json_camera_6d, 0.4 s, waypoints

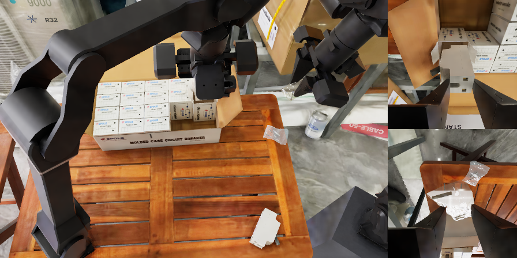R 222 -93 646, -35 49 80, 7 86 -50, 27. L 18 -115 613, -4 19 98, -100 6 -5, 23. Camera 636, 1 -51 -86
{"right": {"position": [0.222, -0.093, 0.646], "rotation": [0.933, 0.116, 0.340, 0.075, 0.863, -0.499], "gripper": 0.027}, "left": {"position": [0.018, -0.115, 0.613], "rotation": [0.068, 0.980, -0.187, -0.997, 0.059, -0.051], "gripper": 0.023}}

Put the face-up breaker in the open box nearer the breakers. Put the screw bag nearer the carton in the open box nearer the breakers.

{"right": {"position": [0.222, -0.093, 0.646], "rotation": [0.933, 0.115, 0.340, 0.075, 0.864, -0.498], "gripper": 0.022}, "left": {"position": [0.018, -0.111, 0.621], "rotation": [0.071, 0.978, -0.195, -0.997, 0.062, -0.053], "gripper": 0.013}}
